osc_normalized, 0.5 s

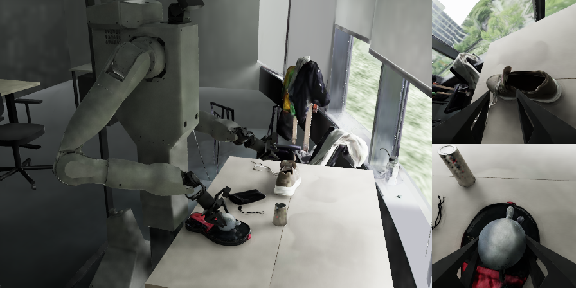R 352 -173 58, 70 10 -71, 14 -99 -1, 70. L 437 309 169, 71 49 -51, 21 -84 -50, 47. Base. Camera 826 -1558 910, -33 88 -34, 94 35 0

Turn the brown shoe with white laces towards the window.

[0.010, -0.001, 0.022, 0.004, -0.002, 0.002, -1.00, 0.164, 0.204, -0.202, -0.008, 0.072, 0.041, -0.06, 0.000, 0.000, 0.000]
